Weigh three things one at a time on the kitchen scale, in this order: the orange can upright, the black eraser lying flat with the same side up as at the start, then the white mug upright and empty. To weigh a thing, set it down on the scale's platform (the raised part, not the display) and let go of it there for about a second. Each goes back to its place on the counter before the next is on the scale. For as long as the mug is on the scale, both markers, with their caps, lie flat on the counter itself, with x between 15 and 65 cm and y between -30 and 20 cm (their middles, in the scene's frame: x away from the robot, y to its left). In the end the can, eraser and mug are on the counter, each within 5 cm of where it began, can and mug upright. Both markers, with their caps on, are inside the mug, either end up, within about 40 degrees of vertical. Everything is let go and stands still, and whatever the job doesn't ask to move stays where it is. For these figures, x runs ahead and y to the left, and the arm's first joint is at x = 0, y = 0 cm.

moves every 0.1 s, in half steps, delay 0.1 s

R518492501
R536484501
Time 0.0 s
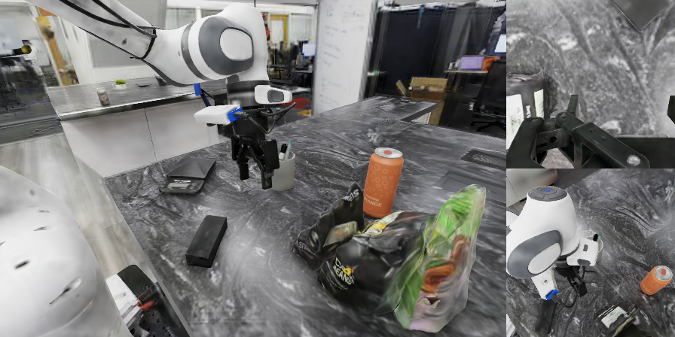C527 R499575371503598479445520581087e416477302

R564472501
R589462503
R586466501
R592464501498496502500
R596464500498494502500
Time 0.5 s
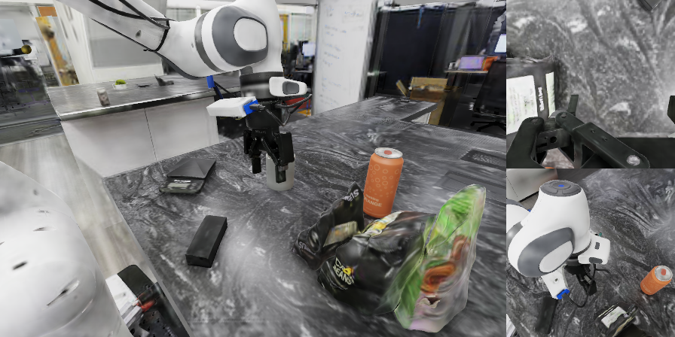C527 R509570371504598481446518582087e420476305

R592464499496492502500
R596460498498490502500
R600460498500486504500
R592460497500486504500
R596460496502482506500
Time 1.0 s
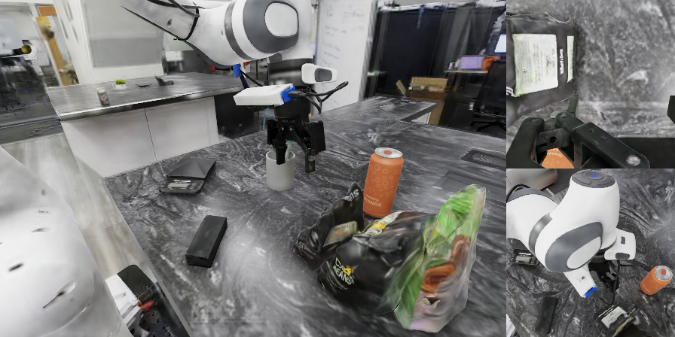C527 R523565372505599484442516580087e426476310

R596460500505480508500
R588462501507482507500
R589462505509480509500
R591462509509478509500
R583466509509480511500
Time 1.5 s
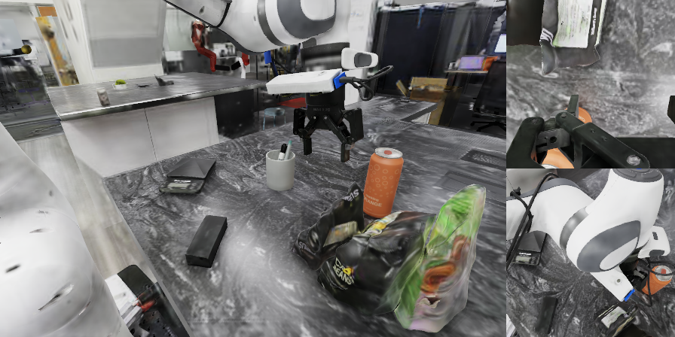C527 R540559371507599489432512572087e435476315

R587464511509480511500
R593464511511480511500
R587466511509480511500
R585468509509482509500
R577472510507484509500
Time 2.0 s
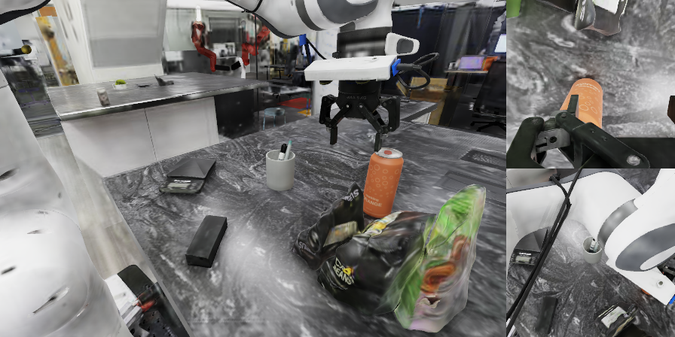C527 R554554372504600495424506565087e444478320

R569474511507486509500
R559476509507488507500
R547480508505490508500
R539482507504492506500
R533482507504494506500
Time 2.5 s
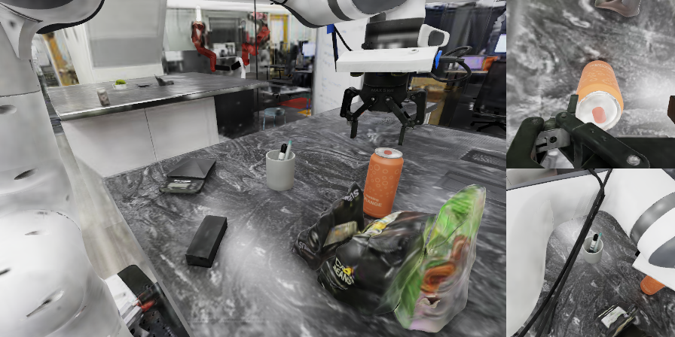C527 R564552373502600498420503560087e452481325

R531484506504496506500
R528484504502496506500
R528484504502496506500
R528484504504494506500
R524486504504494506500
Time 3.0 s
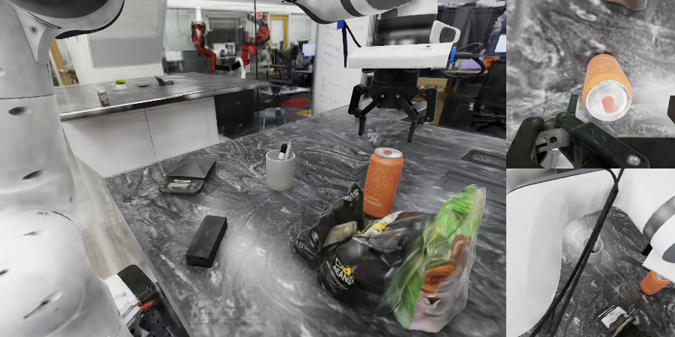C527 R567551373502600498419503559087e456483327

R518488503504496506500
R512488503502498504500
R508490503
R506490504
R504490502
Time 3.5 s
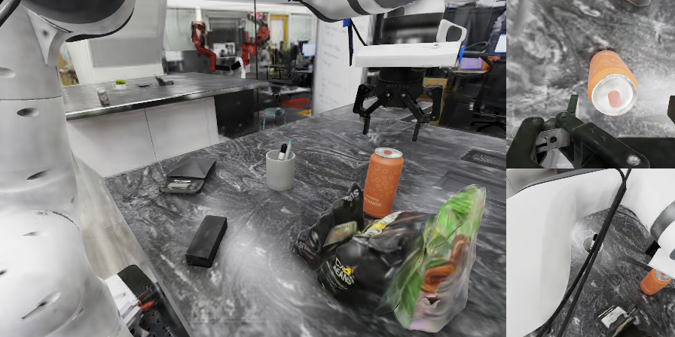C527 R569550373502600499419502559087e458484328

R504490502
R504490502
R504490502
R504490502
R506490502
R506494502
R504498500
hold
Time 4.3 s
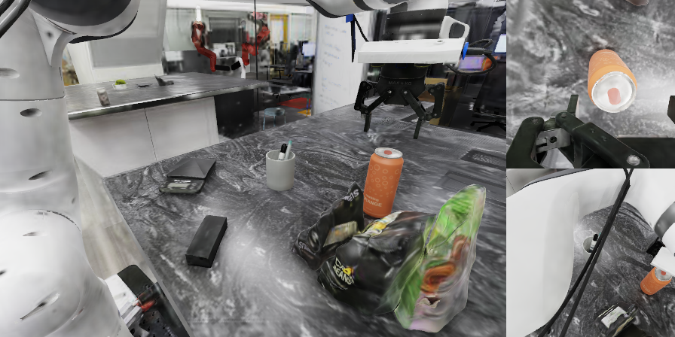C527 R570549374500600499419501558087e459484328

hold
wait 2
R506518504
R511536507
R511556507
R513566507
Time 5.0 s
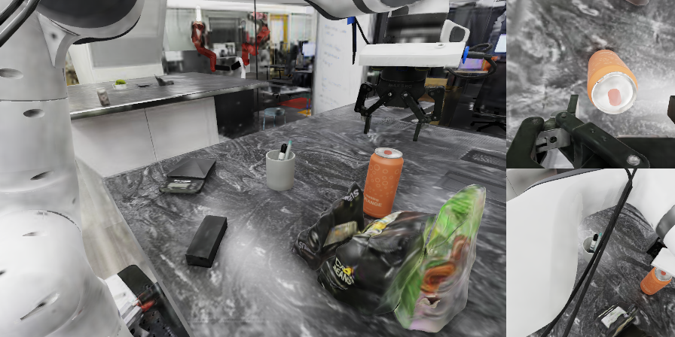C527 R570552374498600499419499558087e460485329

R513564507
R508558505
R504540504
R500532502504498496500
R498526502504498496500
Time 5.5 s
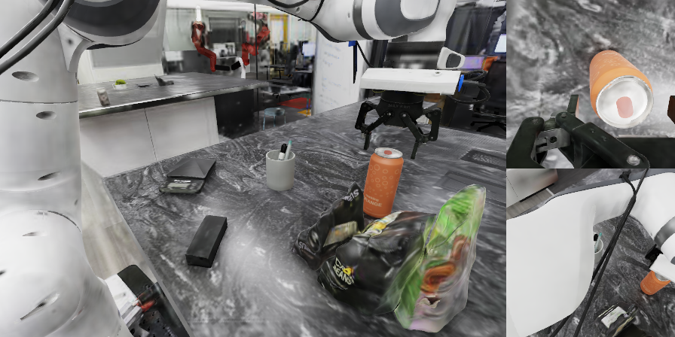C527 R572561375497600498419499558087e462486330

R498526502504500496500
R500528502504500494500
R500530502504500494500
R500530502504500494500
R498528502504500496500
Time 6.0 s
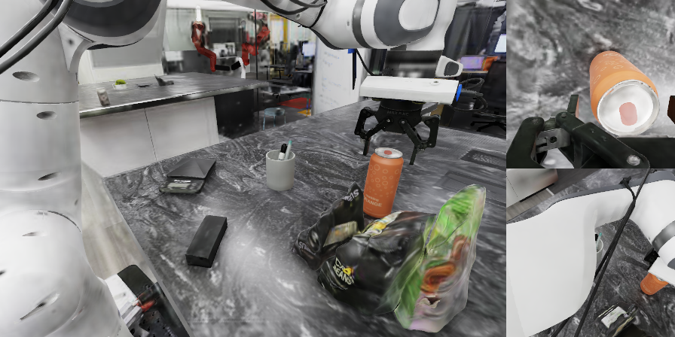C527 R572564374498600499418499558087e462486330

R498520502
R498514502504500496500
R500510504504500494500
R500510504504500494500
R498510504504500494500
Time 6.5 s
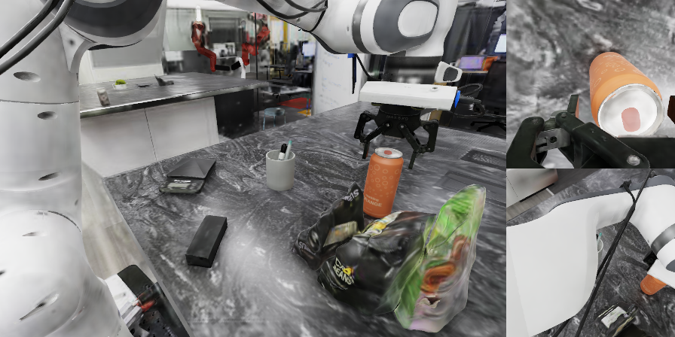C527 R572566374497600499419498558087e463487330

R498510502502500494500
R496508502
R496508502
R496508502
R496508502
R496508502
R494506502
R492502501
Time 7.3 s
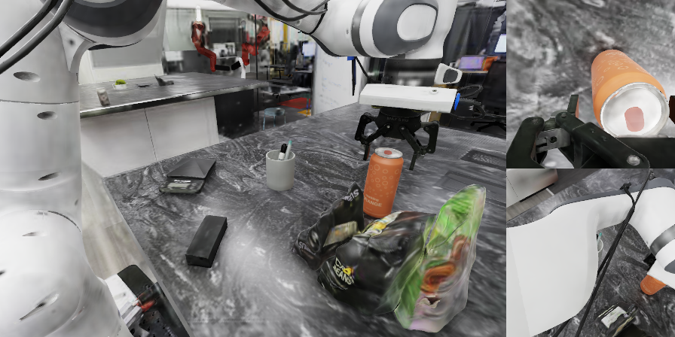C527 R572567375499600500419499558087e462486330

R492498501
R494494498
R494494498
R494496498
R494496498
R496498498
R496496498
R496496498
R496496498
R496496498
R496496498
R496496498
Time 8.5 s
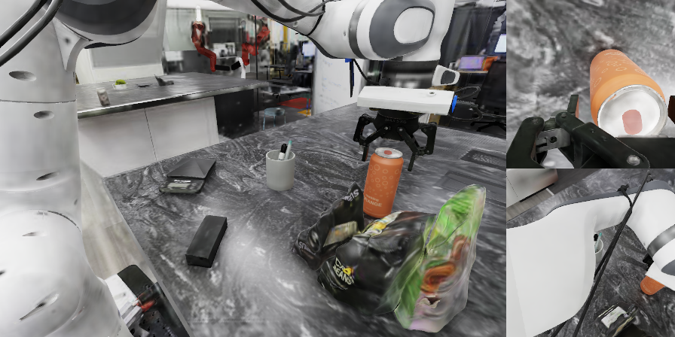C527 R572567375499600500418499558087e462486330

R496498498
hold
hold
hold
hold
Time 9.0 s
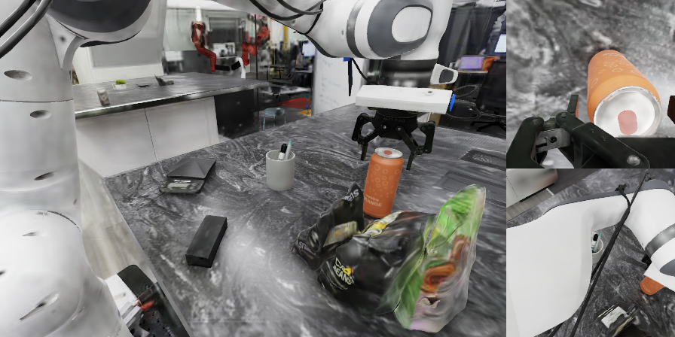C527 R571567375500600501418499558087e461485329

hold
R504500500498500500460
R502500500500500500460
R502500500500500500460
R502500500500500500460
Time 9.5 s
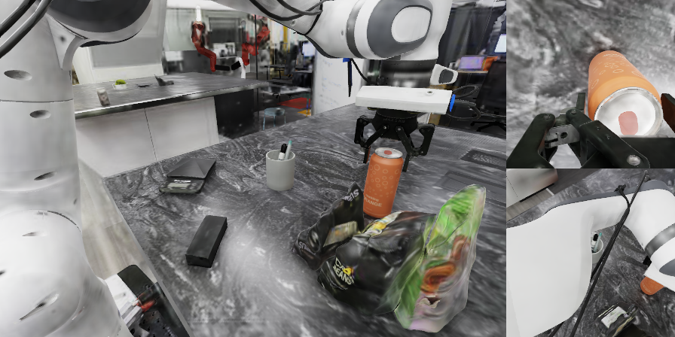C527 R571567375500600500418500558070e461485329

R502500500500500500460
R502500500500500500460
R502500500500500500460
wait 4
R502488500
R500474500
R488458505
R479444508
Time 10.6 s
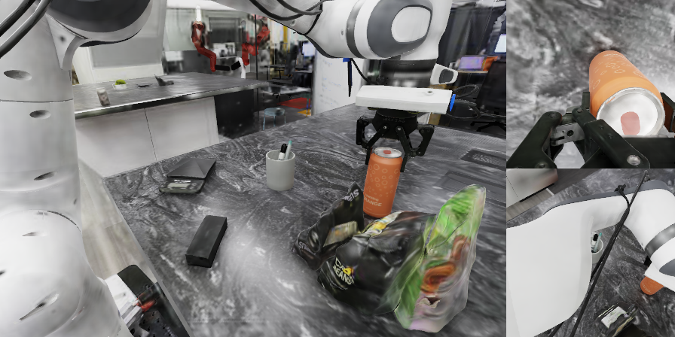C527 R571567375500600500418500557066e460485329

R453426516
R431414521
R408408527
R394410530
R390424527
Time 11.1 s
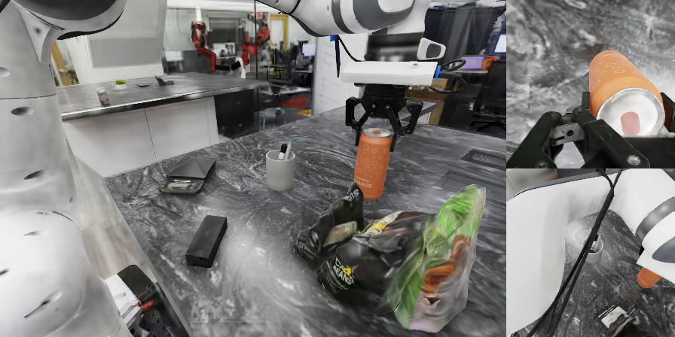C527 R564555379502600501418501557066e455482327

R391436523
R407452515
R409460515
R409464517
R415468517
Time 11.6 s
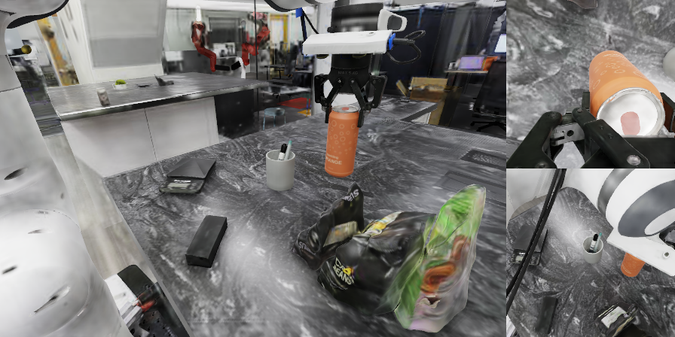C527 R546544387502600501418501557066e444478322

R411468519
R407468519
R413472517
R409474519
R405476522
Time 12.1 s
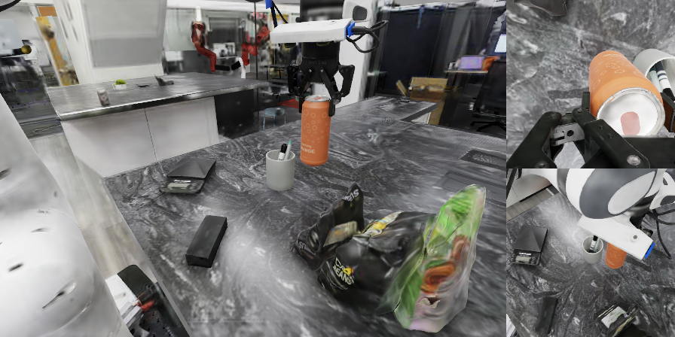C527 R534540392501600501418500557066e437477319

R413480519
R409482519
R407484521
R415486519
R411488521
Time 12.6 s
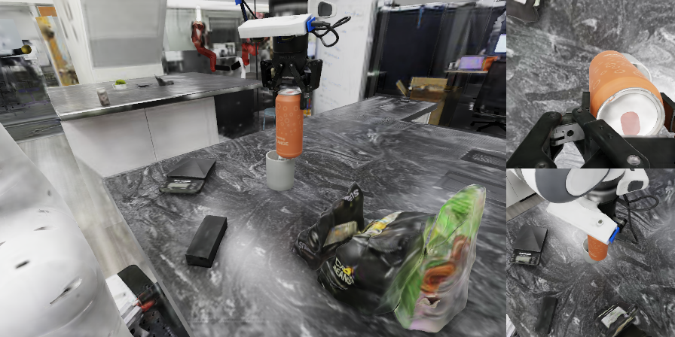C527 R519537399502600501418501557066e431476316

R408490523
R413492521
R410494523
R408496525498502506490
R414498525498502506490
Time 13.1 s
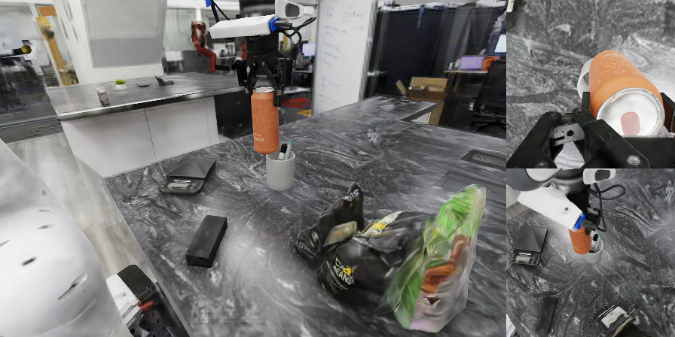C527 R503537406503600500418502557066e426476313

R410500527500502506490
R406504532501502508490
R412504529501502508490
R410506533503502508490
R409508535503502508490
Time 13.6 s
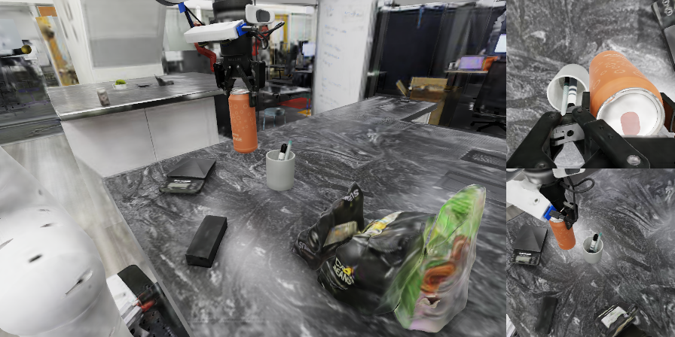C527 R490538411503600499418503557066e423476312

R414508535503502508490
R413512539505502508490
R413516541504502506490
R421516538504502506490
R417518541504502506490
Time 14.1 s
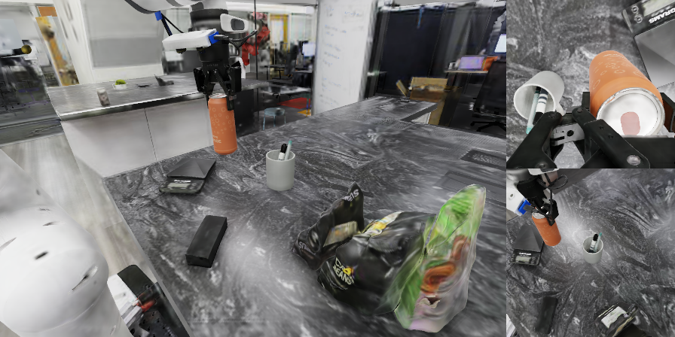C527 R476542418503600498418503557066e421476311

R415520543505502508490
R423520540505502508490
R421524542505502508490
R419530547505502508490
R425530544505502508490
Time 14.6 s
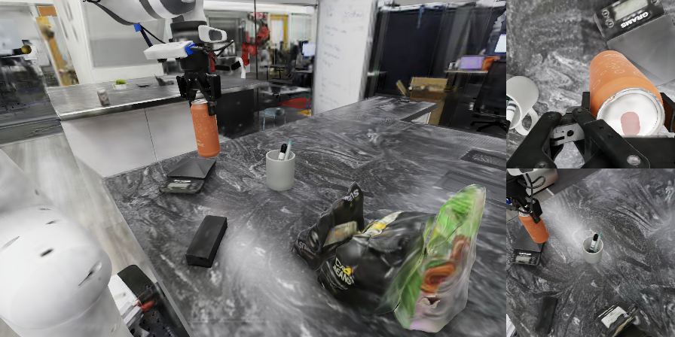C527 R462547424503600499418504557066e420476312

R429532544503502508490
R437532541503502508490
R445528538503502510490
R460520529503502510490
R468518525503502510490
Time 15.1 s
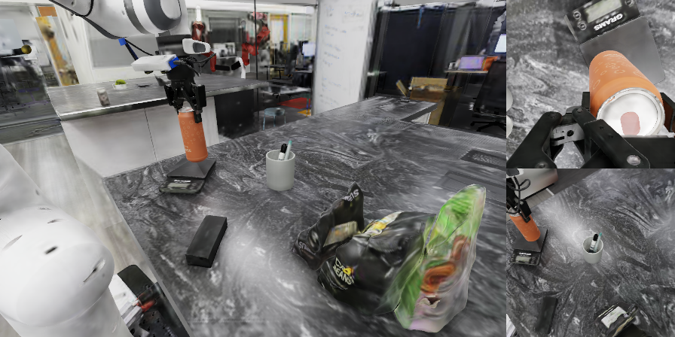C527 R451553430504600499418504557066e420476314

R472518522503502510490
R474516520501502508490
R475518516501502508490
R481518514501502508490
R485518513503502508490
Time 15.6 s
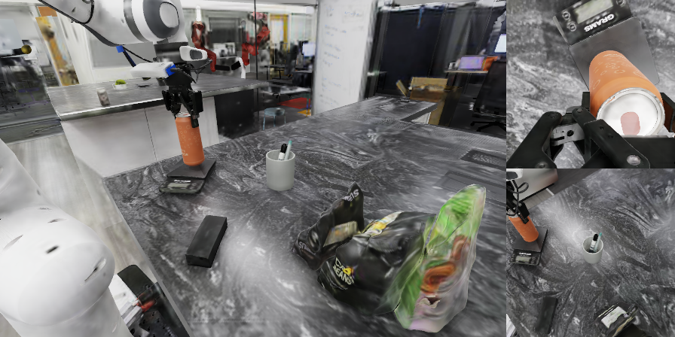C527 R449557432503600499418503557066e420476315

R489516511503502508490
R489516511503502508490
R487512509501502508490
R487508509501502508490
R487504509501502508490
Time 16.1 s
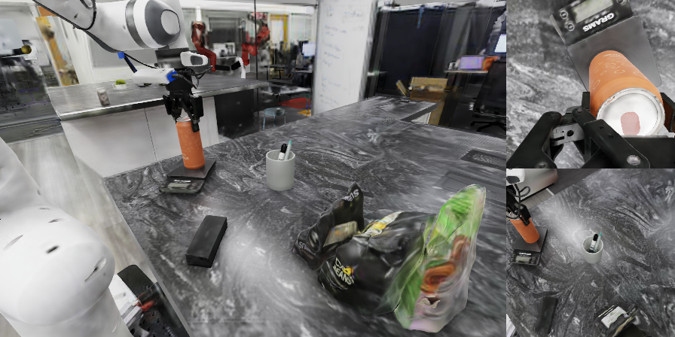C527 R449560432503600499418503557066e420476316

R487504509501502508490
R487504509501502508490
R487504509501502508490
R487504509501502508490
R487504509501502508490
R489504509500502506490
R493504507
R496504506
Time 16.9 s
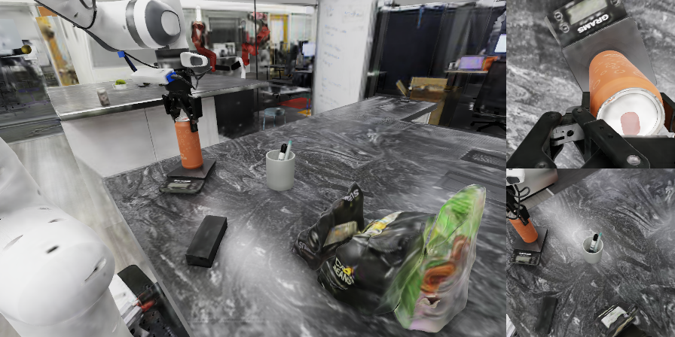C527 R448560432501600500418501558066e421476316

R496504504
R498504504
R498502502
R500500498
R500500498500500502521
R500500498500500502521
R500500498500500502521
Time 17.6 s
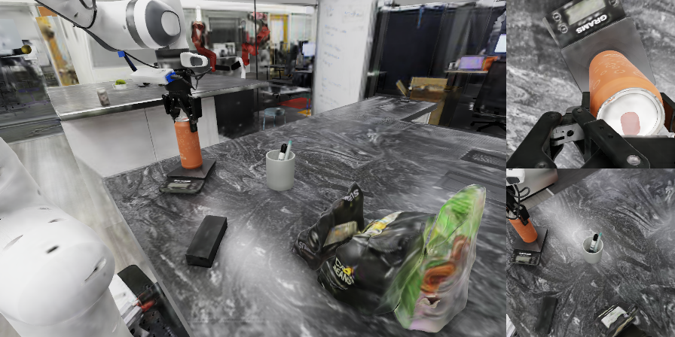C527 R447560432500600500419500558073e421476316

R502498498500498500514
R504498498500498500506
R504496498
R504496498
R504496498
R504496498
R504496498
R504496498
R504496498
R504496498
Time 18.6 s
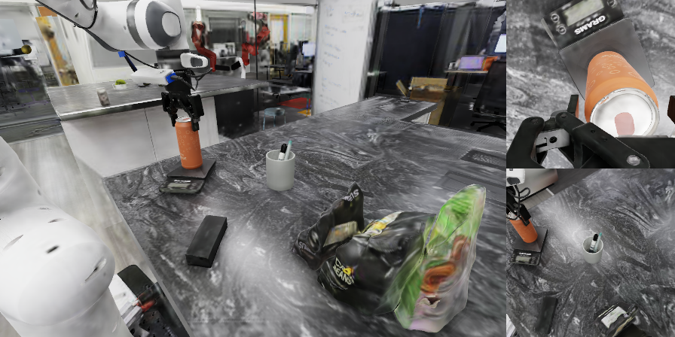C527 R447560432500600500419500558087e421476316

R502498498
hold
hold
hold
hold
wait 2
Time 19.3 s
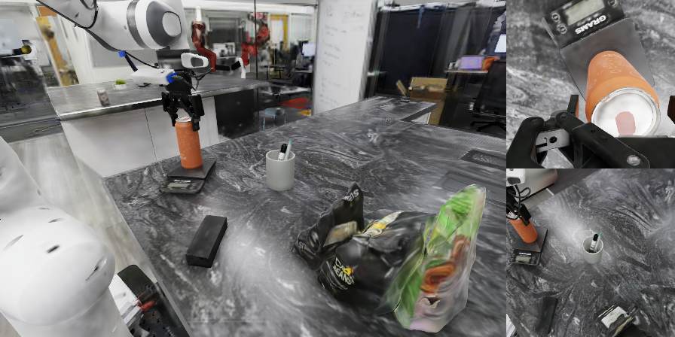C527 R447560432500600500418500558087e421476316

hold
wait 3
R502498498500500500460
R502498498500500500460
R502500498500500500460
R500500498498500500460
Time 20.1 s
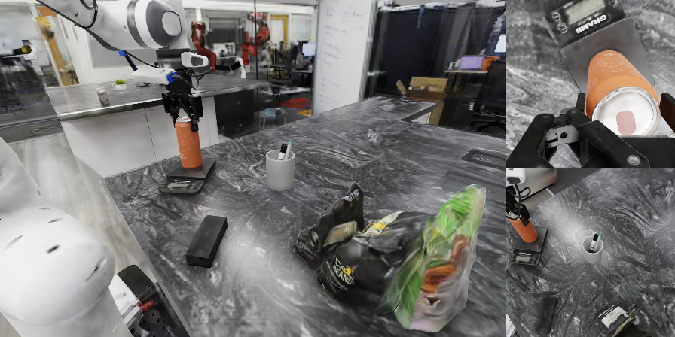C527 R447560432500600500418500557070e421476316

R500502498498500500460
R500502498498500500460
R500502498498500500460
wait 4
R500490498
R500478498
R511468491
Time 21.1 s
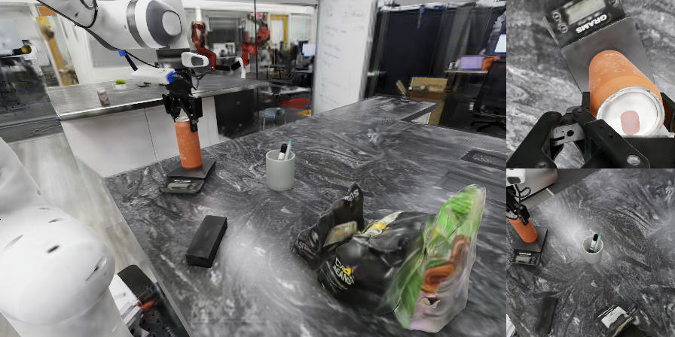C527 R447560432500600500418500557066e421476316

R523460486
R546448476
R564440467
R554448472
R560448469
